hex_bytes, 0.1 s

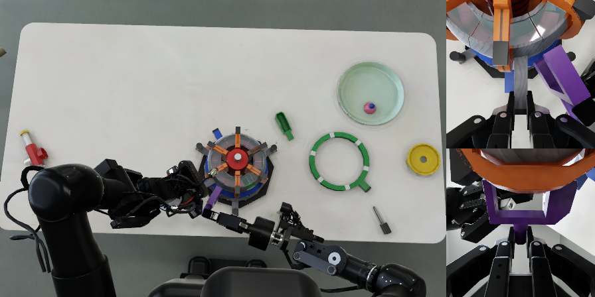R -37 1224 99, -94 -1 34, -1 100 1, 17. L -66 1224 158, 34 92 18, 48 0 -88, 15. Camera 1358, 0 98 21, 100 0 0

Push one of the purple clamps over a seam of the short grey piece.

80380A7F97FA818812FFF800800800800800800FFF
